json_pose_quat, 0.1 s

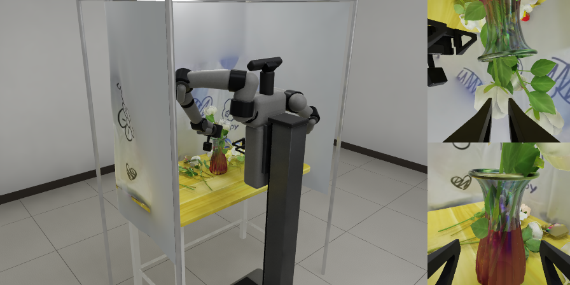R 379 -203 157, 53 85 5, 85 -53 -1, 79. L 370 -50 276, 50 -75 -44, 86 51 10, 16. Camera -1062 1170 907, 72 -60 -34, -64 -77 0
{"right": {"position": [0.379, -0.203, 0.157], "rotation": [0.356, -0.603, -0.330, -0.632], "gripper": 0.079}, "left": {"position": [0.370, -0.050, 0.276], "rotation": [0.479, 0.444, 0.724, -0.223], "gripper": 0.016}}

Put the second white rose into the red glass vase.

{"right": {"position": [0.379, -0.206, 0.160], "rotation": [0.354, -0.598, -0.328, -0.640], "gripper": 0.080}, "left": {"position": [0.368, -0.045, 0.278], "rotation": [0.478, 0.442, 0.724, -0.228], "gripper": 0.017}}
